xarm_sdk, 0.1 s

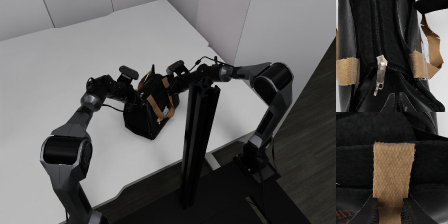R 377 -148 154, 57 40 -72, 40 -90 -18, 18. L 345 7 211, 26 -55 -80, -88 -47 4, 0. Camera -274 186 937, 55 -28 -79, -45 -89 0
right.set_servo_cartesian([377.3, -148.2, 153.6, -166.3, -42.0, 14.9])
right.set_gripper_position(151)
left.set_servo_cartesian([345.0, 7.2, 210.5, 177.5, -37.1, -60.7])
left.set_gripper_position(0)

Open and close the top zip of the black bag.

right.set_servo_cartesian([376.0, -149.4, 152.0, -165.9, -41.4, 14.4])
right.set_gripper_position(0)
left.set_servo_cartesian([357.0, 7.2, 212.4, 179.2, -38.6, -60.4])
